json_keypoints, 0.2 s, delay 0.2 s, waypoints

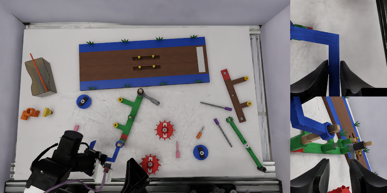R 154 44 151, 78 62 -12, 39 -33 86, 27. L 165 140 119, -14 -70 -70, -98 18 2, 12. Camera 310 -6 841, 13 -1 -99, 0 -100 1
{"right": {"points": [60.8, -30.7, 165.4, 144.8, 51.2, 130.7, 163.2, 35.9, 171.2]}, "left": {"points": [181.6, 224.6, 203.1, 148.8, 143.2, 119.6, 180.6, 137.5, 118.9]}}

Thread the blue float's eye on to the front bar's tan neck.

{"right": {"points": [61.4, -31.6, 164.8, 144.8, 51.0, 130.3, 163.6, 35.3, 171.8]}, "left": {"points": [183.0, 222.6, 194.9, 159.2, 139.9, 110.7, 178.9, 136.6, 110.7]}}
